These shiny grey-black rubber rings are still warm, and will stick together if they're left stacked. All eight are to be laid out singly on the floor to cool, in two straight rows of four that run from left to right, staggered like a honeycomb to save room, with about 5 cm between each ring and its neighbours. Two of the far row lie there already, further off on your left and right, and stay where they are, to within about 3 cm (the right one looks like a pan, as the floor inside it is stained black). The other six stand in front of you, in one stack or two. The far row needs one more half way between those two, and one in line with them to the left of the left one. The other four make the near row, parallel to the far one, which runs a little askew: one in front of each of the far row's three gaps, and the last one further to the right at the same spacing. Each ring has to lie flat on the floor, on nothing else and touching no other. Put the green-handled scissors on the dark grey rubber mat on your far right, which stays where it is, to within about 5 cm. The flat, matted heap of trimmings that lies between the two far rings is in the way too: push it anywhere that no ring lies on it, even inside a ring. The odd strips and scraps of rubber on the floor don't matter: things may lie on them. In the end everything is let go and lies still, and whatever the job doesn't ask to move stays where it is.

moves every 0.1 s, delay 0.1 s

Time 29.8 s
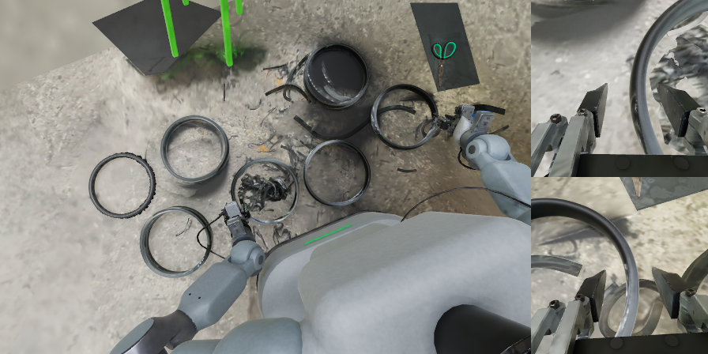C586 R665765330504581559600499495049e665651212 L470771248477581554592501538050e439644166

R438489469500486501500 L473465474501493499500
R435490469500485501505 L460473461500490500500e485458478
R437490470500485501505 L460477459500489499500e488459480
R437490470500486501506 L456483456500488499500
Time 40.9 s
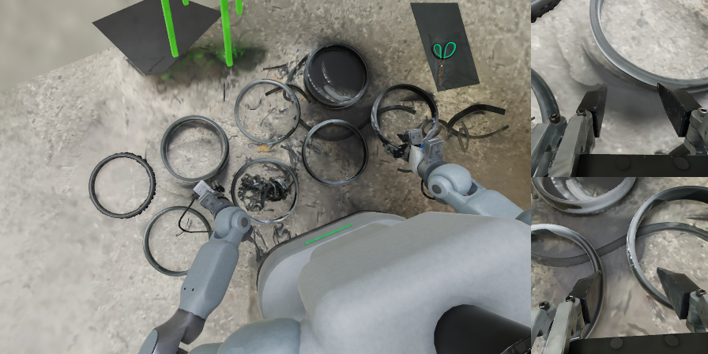C586 R611747305485581557597500525059e666641197 L443760260456581539566500575052e449651159

L474496440500492500500
L473495440500493500500
L473495441499493500500
L472495441499492500500
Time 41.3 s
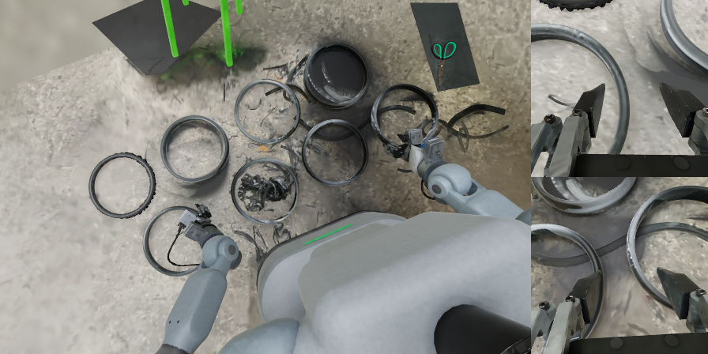C586 R611747305485581557597500525059e666641197 L432758236451580534557500582055e445637147

L473495442500492500500
L472495440500492500500e493463485
L472496439499492500500e494465487
L470495439499492500500
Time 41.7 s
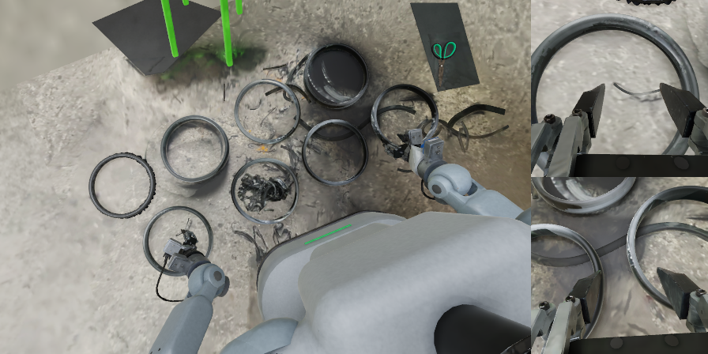C586 R611747305485581557597500525059e666641197 L421756213448581529547499588055e440622142

L470494440499493500500
L472495444499494501500
L475496449499494501500e503481490
L482497463499495501500e508489486
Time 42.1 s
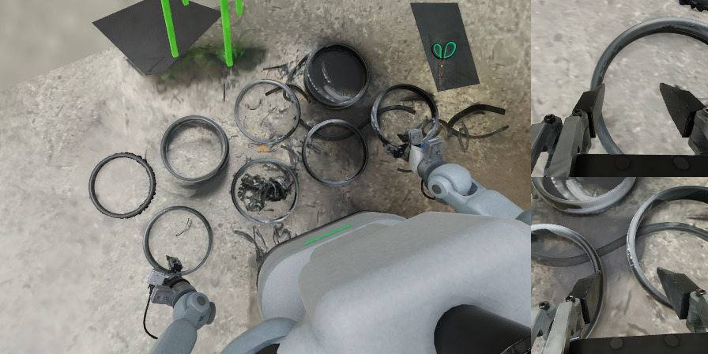C586 R611747305485581557597500525059e666641197 L410754191446581523537499593055e437610141

L487498474499496501500
L494499489500499500505
L497499496
L498499500
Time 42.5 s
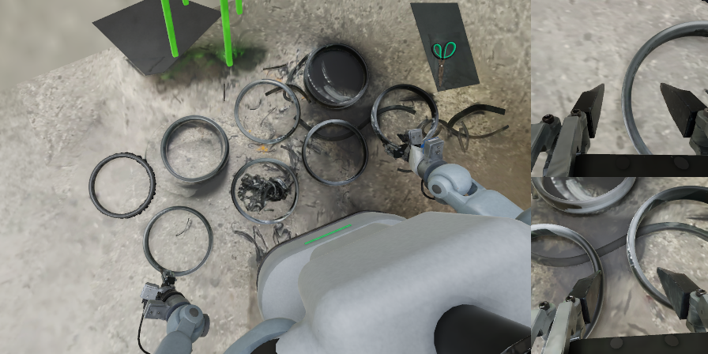C586 R611747305485581557597500525059e666641197 L406754182445581520534500594058e439608138

L498499501
hold
hold
hold
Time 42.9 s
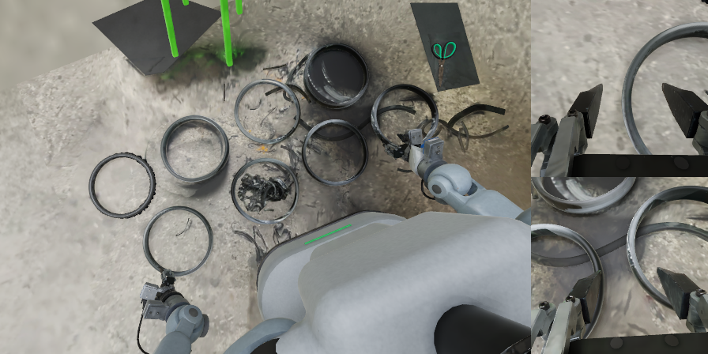C586 R611747305485581557597500525059e666641197 L406754182444581520534500594060e440609137

hold
L499516499500500500495
L499532499500500500495
L500541497500499500484
L497542499500499500486e530546490
L497534499500499500480e525537494
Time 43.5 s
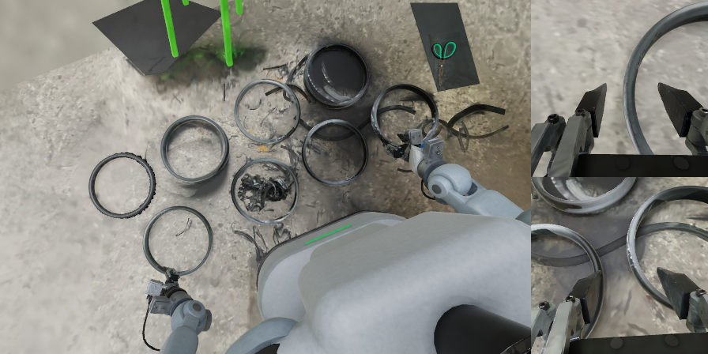C586 R611747305485581557597500525059e666641197 L406766182445581520534500594049e446620134

L497526499500499501487
L497513501500500501460
L501505500500500500466
L501501500500500500478
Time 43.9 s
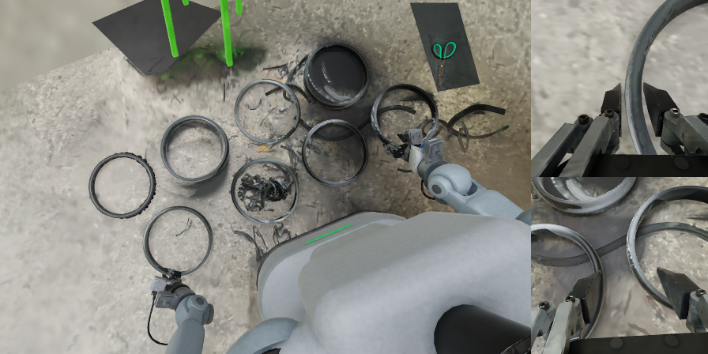C586 R611747305485581557597500525059e666641197 L405775181444580520534500594018e453630133

L501501500500500499487
L501501500500500499488
L500500500500500500488
L500500500
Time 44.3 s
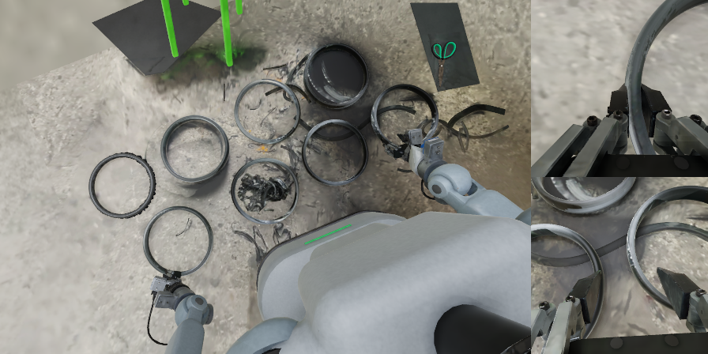C586 R611747305485581557597500525059e666641197 L405775181444581520534500594013e452629133

hold
L500487500
L500473500
L499464503
L501464506
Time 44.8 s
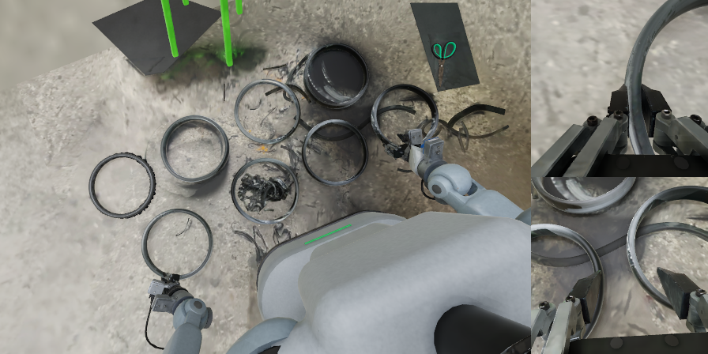C586 R611747305485581557597500525059e666641197 L405768180444581519533501594012e450624132

L502479506
L502493505e501495497
L501498503e504501496
L500498502
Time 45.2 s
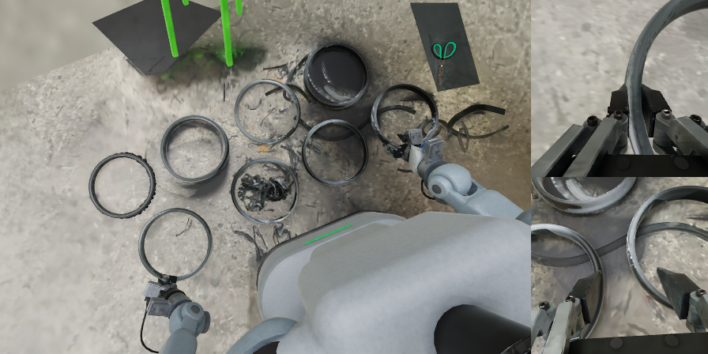C586 R611747305485581557597500525059e666641197 L405762181445581520534500594012e446616132

L499499503
L499499503
L499499503
L499499503
L500499502
hold
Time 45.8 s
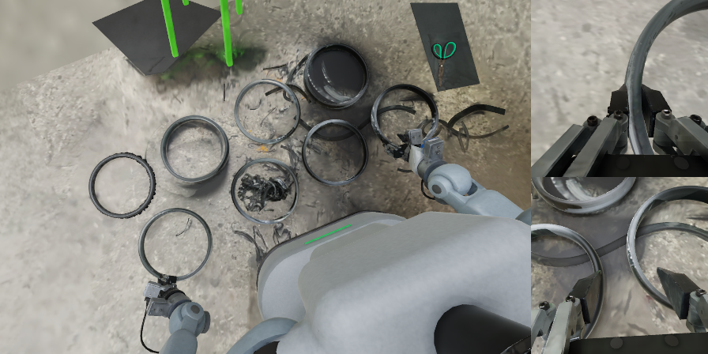C586 R611747305485581557597500525059e666641197 L405761181444581520533500594012e447616132

hold
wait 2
L510499506500499500490
L519498513500497500490
L534500523500496499490
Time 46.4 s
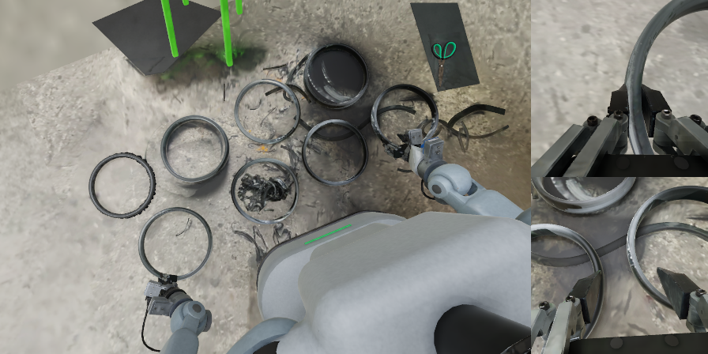C586 R611747305485581557597500525059e666641197 L407761182444580519532501595012e448618132

L541502529500495499490
L530520522501497499490e527537494
L514537512e532543496
L500536497
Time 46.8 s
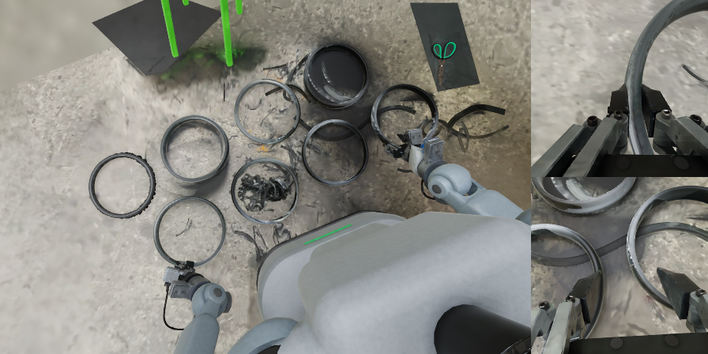C586 R611747305485581557597500525059e666641197 L419766192444581517528499596012e454627130

L495526497
L497514497499499500538
L500506496499499500538
L500502497499500500531
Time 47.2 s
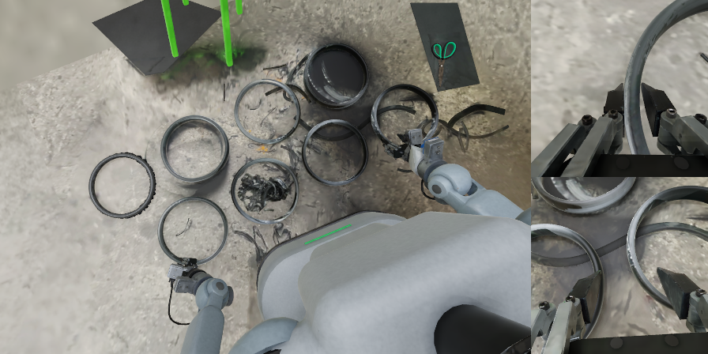C586 R611747305485581557597500525059e666641197 L419774192443580517527499596028e460636131

L501502496499500499512
L502502496
L501502497
L501501497
